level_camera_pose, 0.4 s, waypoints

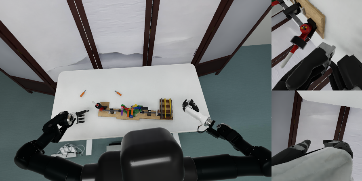R 332 925 421, 12 29 95, -98 18 7, 25, tips -18 140 185, -14 180 189, -25 143 149, -46 148 144, -68 151 138. L -343 1067 403, 58 34 74, -61 78 11, 22, tips 44 119 189, 45 182 194, 49 130 149, 69 135 140, 89 138 130. Camera 1143, 0 88 47, 100 0 0
R583731355512529595402518507025t500500500i500500500m500500500r500500500l500500500 L414767351558534574439578511022t500500500i500500500m500500500r500500500l500500500

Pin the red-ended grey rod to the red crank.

R583731355512529595402518507027t500501500 L396772363549556567415546524021
